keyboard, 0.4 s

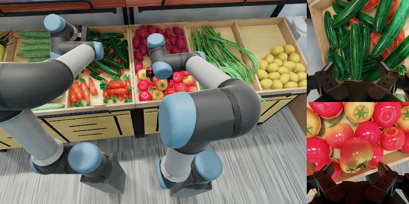R 58 781 621, 13 99 3, 97 -12 -19, 84. L -379 690 821, 7 82 57, -11 58 -81, 85. Camera 1539, 2 85 53, 100 -2 0

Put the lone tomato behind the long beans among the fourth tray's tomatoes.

R> r20 s9
